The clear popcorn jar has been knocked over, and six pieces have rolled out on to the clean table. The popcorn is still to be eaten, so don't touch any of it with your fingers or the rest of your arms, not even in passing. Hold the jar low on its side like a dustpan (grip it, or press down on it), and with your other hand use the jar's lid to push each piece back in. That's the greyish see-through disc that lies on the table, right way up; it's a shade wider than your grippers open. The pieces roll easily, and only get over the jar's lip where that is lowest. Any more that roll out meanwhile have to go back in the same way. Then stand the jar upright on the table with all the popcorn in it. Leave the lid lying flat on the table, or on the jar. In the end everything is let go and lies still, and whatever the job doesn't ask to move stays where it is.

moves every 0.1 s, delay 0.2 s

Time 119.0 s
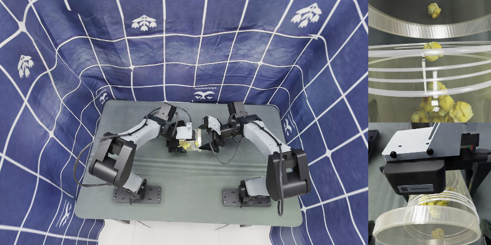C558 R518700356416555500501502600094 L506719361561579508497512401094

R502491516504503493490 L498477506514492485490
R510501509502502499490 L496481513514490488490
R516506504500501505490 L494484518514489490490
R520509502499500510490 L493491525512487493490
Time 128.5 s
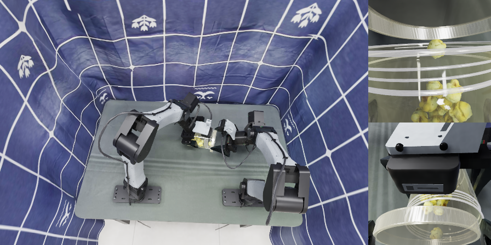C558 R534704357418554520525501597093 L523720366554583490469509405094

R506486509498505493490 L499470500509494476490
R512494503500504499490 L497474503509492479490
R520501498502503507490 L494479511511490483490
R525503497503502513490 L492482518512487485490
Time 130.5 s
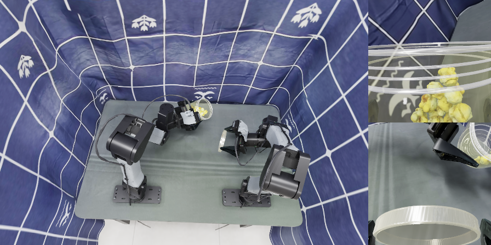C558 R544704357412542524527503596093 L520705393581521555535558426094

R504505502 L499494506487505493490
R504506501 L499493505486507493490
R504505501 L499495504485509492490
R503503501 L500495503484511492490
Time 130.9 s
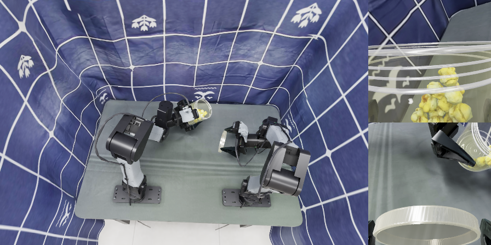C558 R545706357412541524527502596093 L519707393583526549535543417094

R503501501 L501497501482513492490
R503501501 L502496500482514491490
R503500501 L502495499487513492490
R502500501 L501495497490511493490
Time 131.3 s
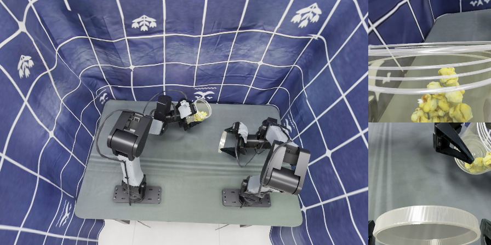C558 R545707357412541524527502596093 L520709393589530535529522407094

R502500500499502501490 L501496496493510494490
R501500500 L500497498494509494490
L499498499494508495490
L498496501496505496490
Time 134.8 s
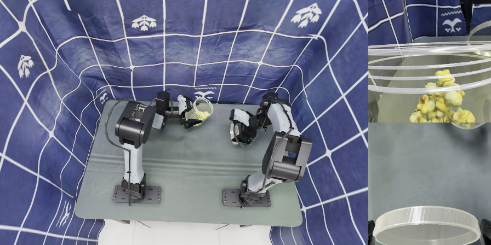C558 R558707368445583509517501598093 L522708393598515514513507401094

R531513527498498469490 L498515492493499499490
R532514527498499469490 L498516492493499499490
R532514527499499469490 L498515492494499500490
R531514527499499469490 L498517492494499500490
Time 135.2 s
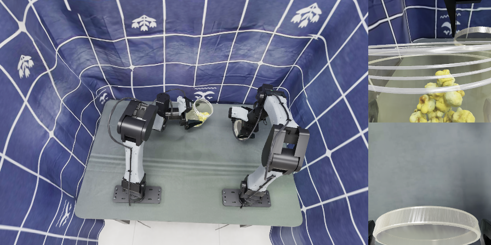C558 R566711374468595505515500599093 L523710393598512513513505401094

R530514527499499469490 L498517492495499501490
R529514526499500469490 L497518493495499501490
R528514526499500469490 L497519493495499501490
R525513523499500471490 L496519493496499501490
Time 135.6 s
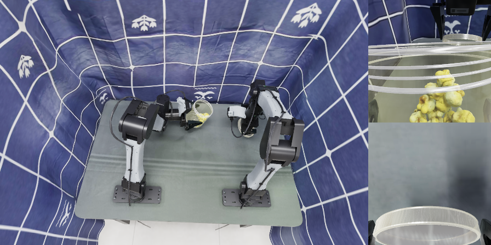C558 R573716381494600503513498599093 L523712393598511513513504401094

R523512522499500472490 L495518493496499501490
R519510517499500475490 L493516494497499501490
R516509515499500477490 L492515495
R513512508497500479490 L492515494
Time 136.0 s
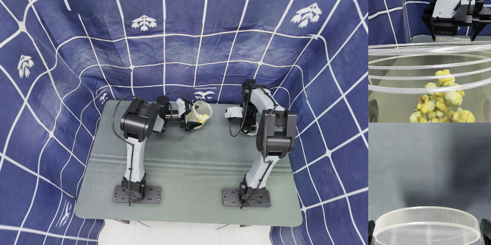C558 R578722386516599500512498599093 L522714393598512513513503401094

R510515505497499482490 L493514493499499501490
R508512504498499485490 L494512492
R507512503498499487490 L494512491
R506514501498499488490 L493512491
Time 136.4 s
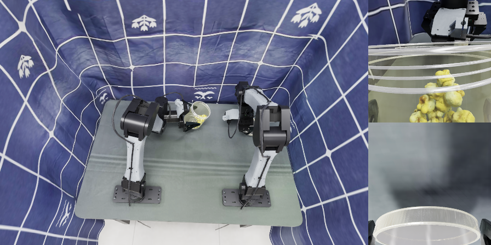C558 R581726387531595497511499599093 L520716394598512514514502401094

R505516500497499488490 L493512491
R504515498497499490490 L494512491
R502513497497499491490 L496512491
R502513497497499492490 L496511491498499501490
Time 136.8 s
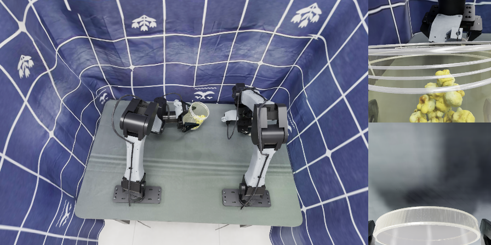C558 R581729388536593497512498599093 L519717393598512514514502401094

R501513497497499493490 L496511491497499501490
R501512497497498494490 L496511491497499502490
R501509497497498494490 L497510492497499502490
R502507498498498494490 L497510492
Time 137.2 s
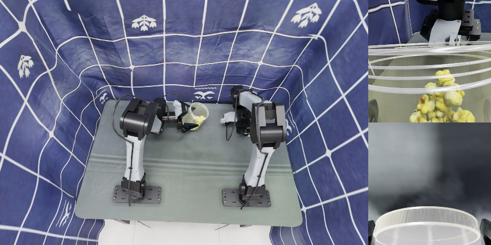C558 R581732387538592497513498599093 L518717393598512514514502401094

R502506499498498494490 L497510492497499501490
R502506498497498494490 L497510492497499501490
R502505499497498494490 L497510492497499501490
R502505499497498494490 L497510492497499501490
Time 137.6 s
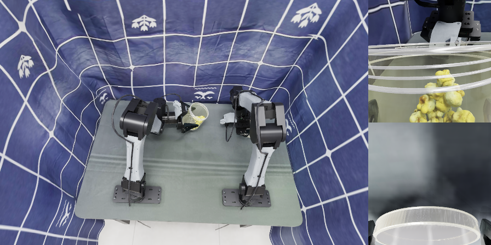C558 R581733387538592497512498599093 L518717393598512514514503401094

R502505499498498494490 L497510492497499501490
R502504499498498494490 L498510492497499501490
R502504499497498494490 L498510492497499501490
R502504499498498494490 L498509494496499502490
R502504499498498494490 L498509494496499502490
R502504499497498494490 L498509494496499501490
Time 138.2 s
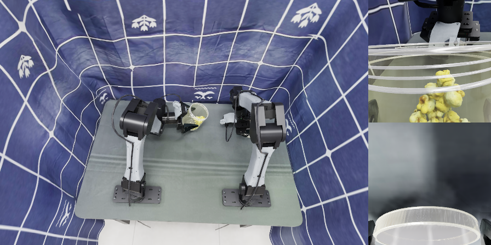C558 R581733387538592497513498599093 L518717392598511514514503401094

R502504499497498494490 L498508494497499501490
R502504499498498494490 L498510494496499502490
R502504500498498494490 L498509494496499502490
R502504499497498494490 L498509494496499501490
R502504499498498494490 L498508495497499501490
R502504500498498494490 L498510494496499502490
R502504499497498494490 L498509494496499502490
R502504499497498494490 L498509494496499501490
R502504499498498494490 L498508495497499501490
R502504500498498494490 L498509494496499502490
R502504499497498494490 L498509494496499502490
R502504499497498494490 L498509494496499501490
R502504500498498494490 L498508495497499501490
R502504500498498495514 L496509494496499502514
R502504499498498496505 L494509494496499502506
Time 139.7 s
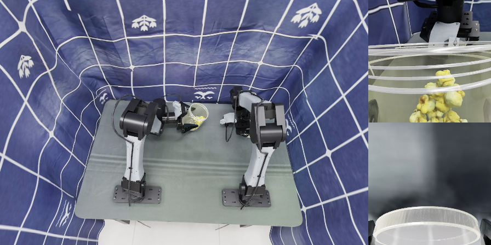C558 R581733387538592497513498599093 L518717392598511514514504401094

R500505499498497503500 L492508493496499501500
R498506499499497510500 L491503494
R493505500499497516500 L491501493
R491501500500497519500 L491499493
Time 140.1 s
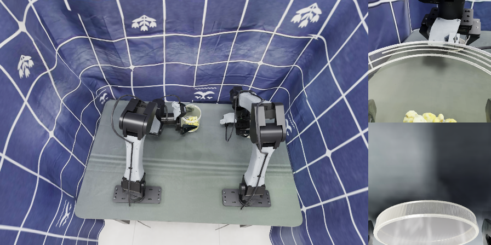C558 R580734387536593497513498599097 L516719392598513515515500401098

R485500501501497518500 L485494492
R480499501501496516500 L479489492
R477493501501496511500 L473478491504501501500
R479487501500497506500 L471472491506501500500
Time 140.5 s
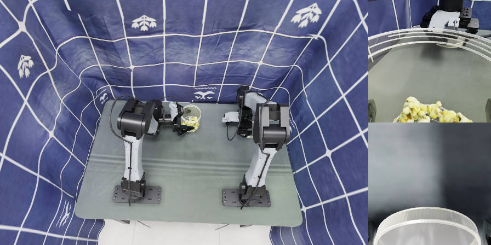C558 R578735387519598498513500599097 L512720391598514515516495401098

R484472502501497501500 L473461490510502500500
R487458505502498498500 L477457490510503500500
R491445513505498495500 L484449493512503500500
R495440515506499493500 L489441500516503499500
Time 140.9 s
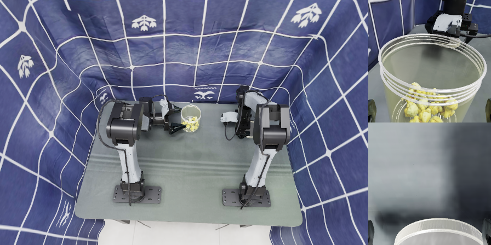C558 R574732384511599494512505599097 L502714389598516515517487402098

R499458513506499493500 L495454502516503499500
R501475511506499494500 L499471501513502500500
R502487507504499495500 L501487500509502500500
R502490506503499495500 L501491500506501500500
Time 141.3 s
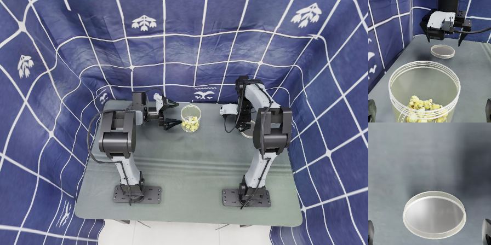C558 R571718386512599496512503599097 L498701388598514515516494401098

R502490506503498495500 L501490500505501500500
R502490506503498495500 L501491500505501500500
R502490506502498495500 L500491500505501500500
R502490506502498495500 L500490500505501500500
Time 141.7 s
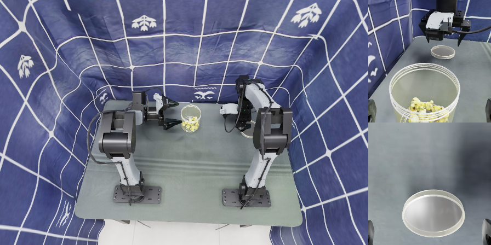C558 R571718386513599496512502599097 L498701388598514515515496401098

R501490506503498495500 L501491500504500500500
R501490507503498496500 L501490501505500500500
R501490507503498496500 L500491501504500500500
R501490507503498496500 L500492499
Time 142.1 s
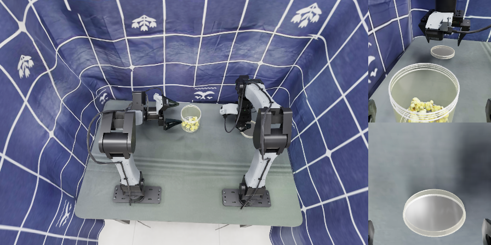C558 R571718386513599496512503599097 L498701388598514514515497401098

R501490507503498496500 L500492500
R501490507503498496500 L501492499
R501490507503498496500 L500492500
R501491506503499496500 L500492499
R501494504502499497500 L500492500
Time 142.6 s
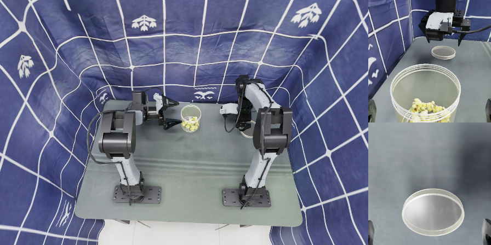C558 R571718387513599497512502599097 L498701388598513515515498401098

R502496502 L500492500
R501497501 L500492499
R501497501 L501492499
R501497501 L501492499
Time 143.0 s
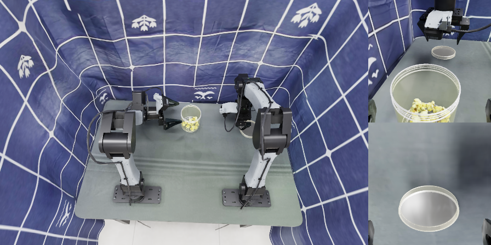C558 R572717388516599498511500599097 L498701388598513515515498401098

R500497501 L500492499
R500497501 L500492499
R500497501 L501492499
R500497501 L500492500
R500497501 L500492499
R500497501 L501492499
R500497501 L500492499
L500492499
L501492499
L501492499
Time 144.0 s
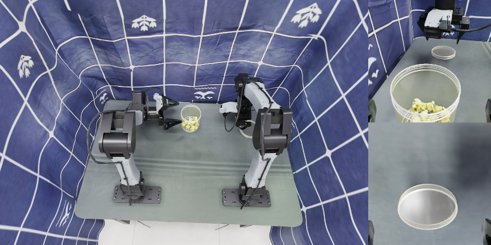C558 R572716388516599499511499599097 L498701388598513515515498401098

L500492499
L500492499
L500492500
L501492500
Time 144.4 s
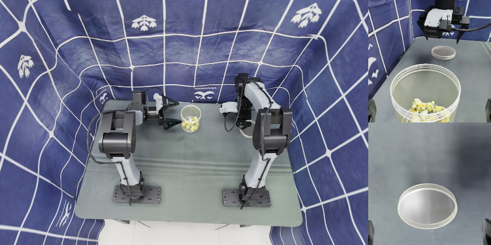C558 R572716388516599499511499599097 L498701388598513515515498401098

done
